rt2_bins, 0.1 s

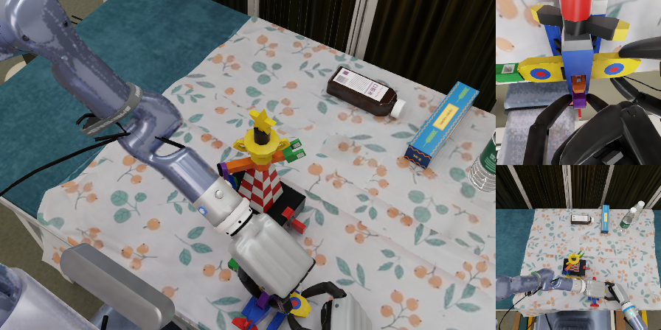R 278 -161 49, 2 96 -27, 100 -2 -2, 31, tips -36 69 128, -36 122 136, -33 84 80, -50 84 71, -68 90 65. L 254 -115 68, -56 -4 -83, -4 -100 7, 13, tips 45 72 127, 49 110 133, 39 83 79, 54 84 68, 70 91 59. Camera 9 -247 822, 48 32 -82, 55 -83 0

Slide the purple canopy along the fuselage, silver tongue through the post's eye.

0 128 128 128 128 128 128 255 128 128 128 128 128 128 128 128 128 128 128 128 128 128 128 130 128 128 128 128 128 255 128 128 128 128 128 128 128 128 128 128 128 128 128 128 128
